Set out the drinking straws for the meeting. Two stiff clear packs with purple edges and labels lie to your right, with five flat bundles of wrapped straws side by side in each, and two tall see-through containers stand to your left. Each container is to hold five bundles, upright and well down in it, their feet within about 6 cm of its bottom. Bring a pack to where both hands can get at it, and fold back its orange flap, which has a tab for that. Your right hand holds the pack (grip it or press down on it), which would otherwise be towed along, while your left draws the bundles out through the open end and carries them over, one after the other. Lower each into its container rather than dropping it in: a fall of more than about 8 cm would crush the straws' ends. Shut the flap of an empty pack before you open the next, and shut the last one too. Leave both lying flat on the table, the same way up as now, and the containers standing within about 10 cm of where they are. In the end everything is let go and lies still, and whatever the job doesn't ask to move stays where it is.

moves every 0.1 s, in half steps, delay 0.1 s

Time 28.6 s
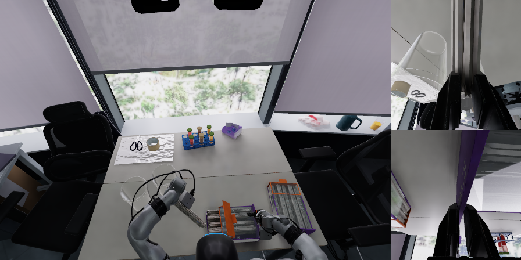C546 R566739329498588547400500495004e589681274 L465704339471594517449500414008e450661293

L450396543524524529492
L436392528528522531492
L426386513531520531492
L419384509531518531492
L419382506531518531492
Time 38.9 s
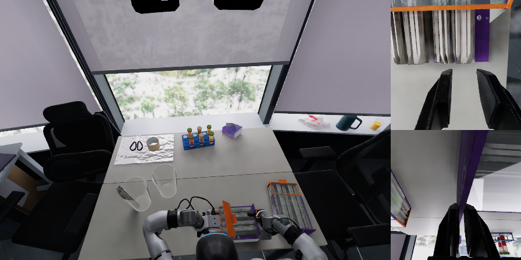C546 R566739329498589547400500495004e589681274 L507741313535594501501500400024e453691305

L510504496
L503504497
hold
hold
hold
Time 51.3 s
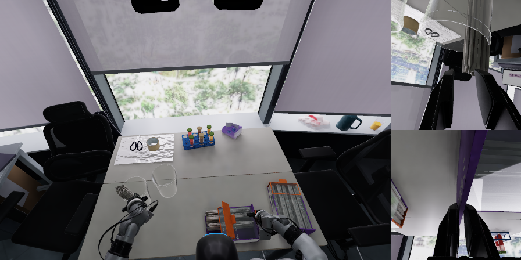C546 R565739329496588546400498494004e589681274 L424699337456562565429520433020e430676264

R510500499 L567540485483486475500
R510500499 L560538486484488477500
R510500499 L560542483483486475500
R510502499 L563544480482484471500
R510500499 L559540484483488475500
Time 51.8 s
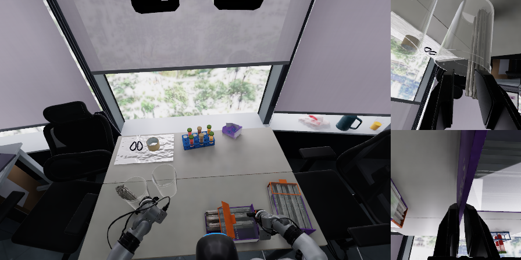C546 R565739329496588546400498494004e589681274 L437705335463575555439525425020e431673269

R510500499 L558542480483486475500e508496536
R510502499 L563544480481484474500e511498542
R510500499 L561528487487488477500
R510500499 L564514493493486474500
R510500499 L566528486487484474500
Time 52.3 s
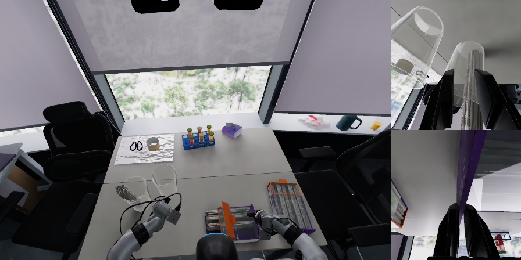C546 R565739329496588546400498494004e589681274 L451714331473587542451524417020e434670278

R510500499 L557532486487486477500
R510500499 L556532484486484475505
R510500499 L560534483484482474505
R510502499 L557532486485486478500
R510500499 L557530486487484477500
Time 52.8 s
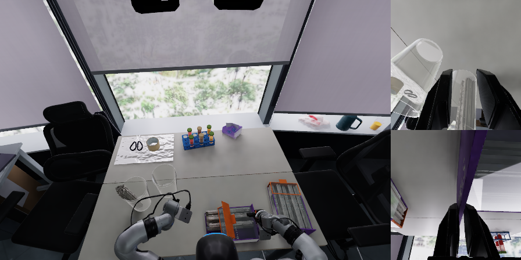C546 R565739329496588546400498494004e589681274 L465720329486595529463523410024e439670287

R510500499 L560532486486484472500
R510500499 L554528488487486477500
R510502499 L556526490487484477500
R510500499 L561528490487482474500
R508500500 L553526490488484478500
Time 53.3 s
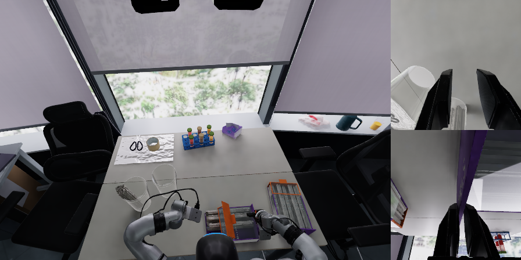C546 R565739329496588546400498494004e589681274 L479728325501598518475518405024e443673295

R508500500 L554524491488484475500
R510502499 L563526492488484475500
R510500499 L557524491488486478500
R510502499 L557520494490484477500
R508500500 L553520495490484477500
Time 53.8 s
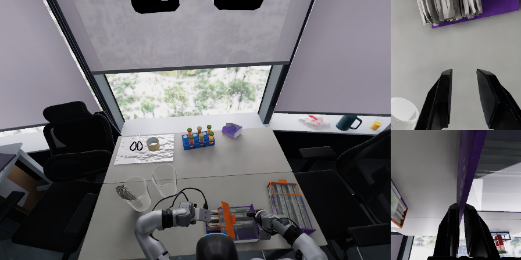C546 R565739329496589546400498494004e589681274 L492735322517598508488510401024e448681302

R510500499 L553522493488486478500
R510500499 L533510500496490487500
R510502499 L525506501496492490500
R510500499 L524508500496494490500
R510500499 L527510497495494488500
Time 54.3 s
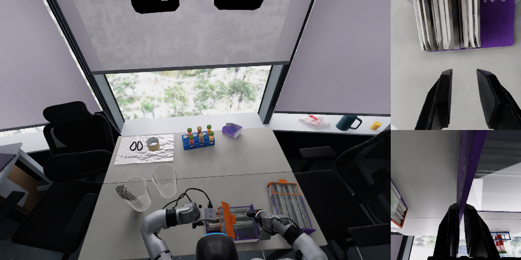C546 R565739329496589546400498494004e589681274 L501739321528596503497504400024e452689305

R510502499 L521508497498494491500
R510500499 L517506498497496494500
R510500499 L514504498497496494500
R510500499 L513504499497496494500
R510502499 L514504498497498494500
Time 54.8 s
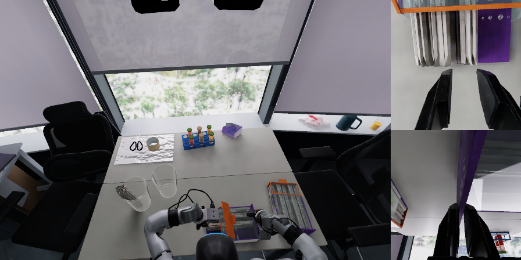C546 R565739329496588546400498494004e589681274 L506741320534594500501500400024e454693305

R510502499 L513504499499498496500
R510500499 L508502500
R510500499
R508500500
R510502499
